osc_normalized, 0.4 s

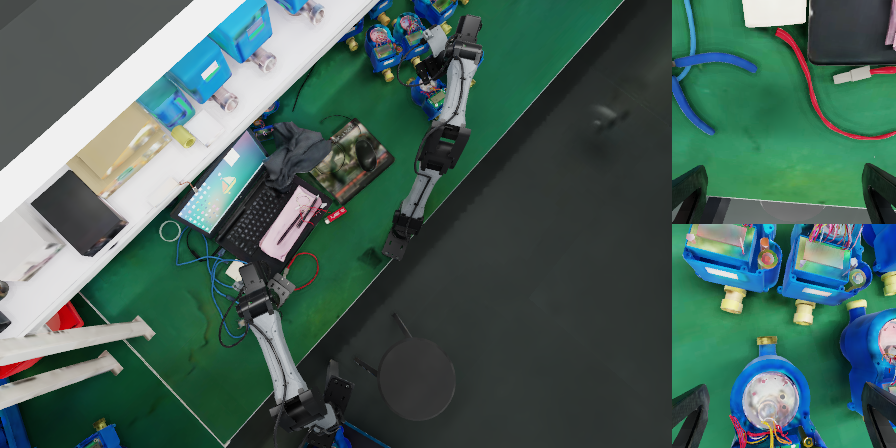R 119 -798 186, 36 -39 -85, -55 -82 14, 98. L 283 53 126, 1 1 -100, -23 -97 -1, 97. Camera 127 -42 1223, 7 -16 -98, -92 -38 0

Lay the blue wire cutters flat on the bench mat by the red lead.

[0.000, 0.000, 0.000, 0.000, 0.000, 0.000, -1.00, 0.057, 0.122, -0.064, -0.019, -0.030, 0.031, -0.73]
